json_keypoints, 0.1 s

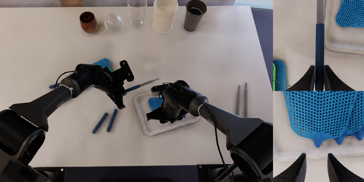R 211 -129 60, -9 -2 -100, 19 -98 0, 28. L 313 40 83, 12 -36 -92, -93 -37 2, 13. Camera 2 -7 858, 38 -1 -93, -1 -100 0
{"right": {"points": [221.0, -126.4, 179.8, 206.2, -105.1, 60.2, 215.3, -152.3, 60.4]}, "left": {"points": [298.3, 83.8, 193.5, 297.2, 34.0, 83.1, 328.3, 46.2, 82.4]}}

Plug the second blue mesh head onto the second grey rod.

{"right": {"points": [231.5, -126.2, 154.1, 208.4, -105.7, 35.6, 216.2, -154.5, 35.9]}, "left": {"points": [298.1, 83.9, 193.3, 303.3, 36.5, 82.7, 321.9, 43.8, 82.3]}}
